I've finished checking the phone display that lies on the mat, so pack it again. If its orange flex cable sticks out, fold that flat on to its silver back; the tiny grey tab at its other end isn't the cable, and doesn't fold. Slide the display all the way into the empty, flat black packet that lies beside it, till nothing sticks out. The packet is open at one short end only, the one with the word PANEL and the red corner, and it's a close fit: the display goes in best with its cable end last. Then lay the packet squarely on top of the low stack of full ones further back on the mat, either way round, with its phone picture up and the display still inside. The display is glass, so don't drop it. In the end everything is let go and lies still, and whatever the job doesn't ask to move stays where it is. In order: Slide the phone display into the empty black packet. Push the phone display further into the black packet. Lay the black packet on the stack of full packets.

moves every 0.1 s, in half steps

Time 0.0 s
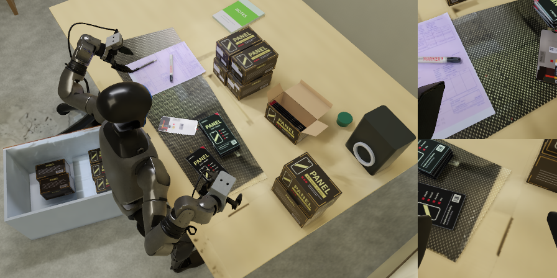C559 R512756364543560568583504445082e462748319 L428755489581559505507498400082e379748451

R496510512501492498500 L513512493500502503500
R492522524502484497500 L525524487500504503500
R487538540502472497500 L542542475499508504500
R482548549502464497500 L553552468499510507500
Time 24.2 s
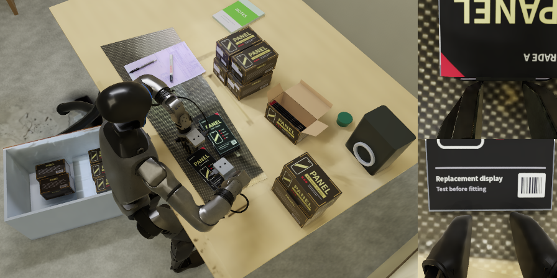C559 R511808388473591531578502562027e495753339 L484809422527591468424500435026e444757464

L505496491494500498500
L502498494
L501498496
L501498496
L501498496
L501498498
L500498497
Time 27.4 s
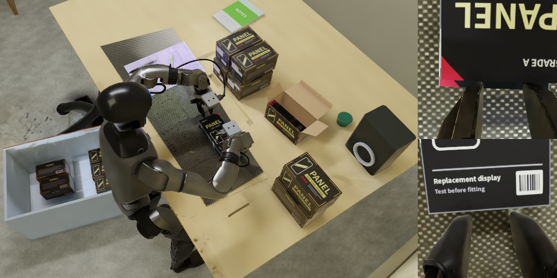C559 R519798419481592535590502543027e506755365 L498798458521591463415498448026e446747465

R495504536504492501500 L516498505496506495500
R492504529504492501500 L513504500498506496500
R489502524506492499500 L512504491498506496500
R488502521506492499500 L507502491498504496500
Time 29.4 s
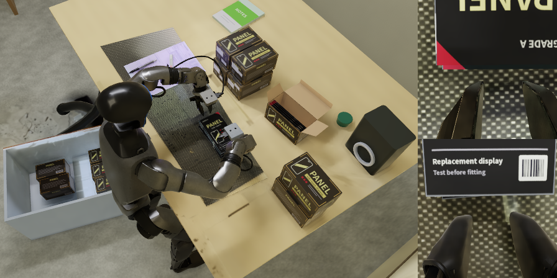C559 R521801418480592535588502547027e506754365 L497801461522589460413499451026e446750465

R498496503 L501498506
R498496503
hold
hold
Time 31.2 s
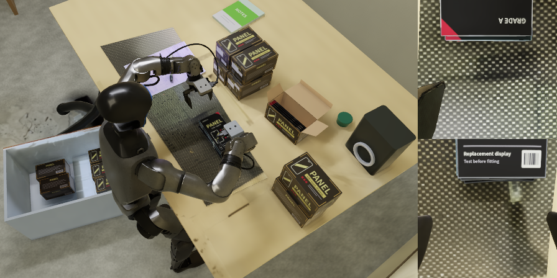C559 R519789413479591535588501547081e506748359 L491790466521590462413499450081e439743469

L502498497
L501500496
hold
hold
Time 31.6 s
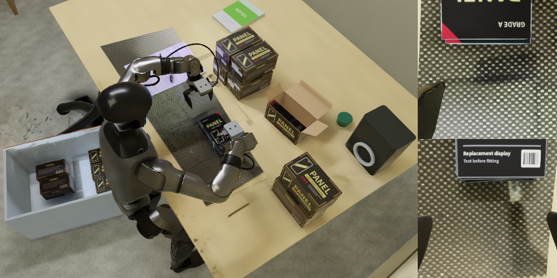C559 R519789413480591535588501547081e506748359 L491789465522589461413499451081e439743469

hold
hold
hold
hold
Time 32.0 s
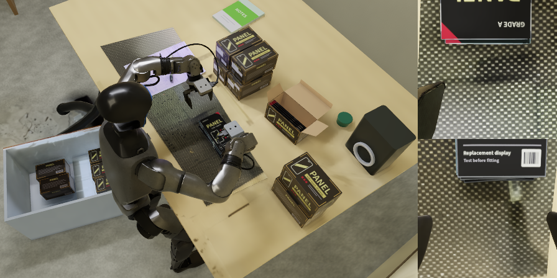C559 R519789413479591535588501547081e506748359 L491789465522589461413499451081e439743469

hold
hold
hold
hold
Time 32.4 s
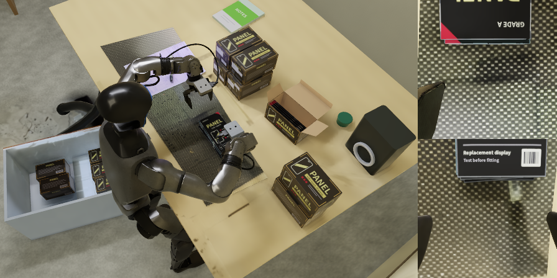C559 R519789413479591535588502547081e506748359 L491790465521589461413499451081e439743469

hold
hold
hold
hold
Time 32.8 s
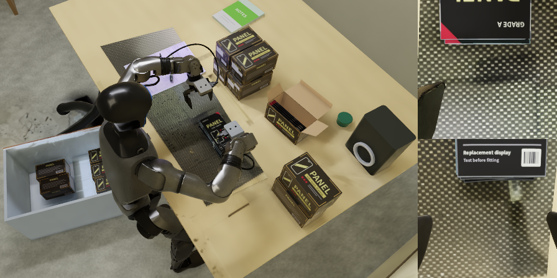C559 R519789413479591535588502547081e506748359 L491790465521589461413499451081e439743469

done
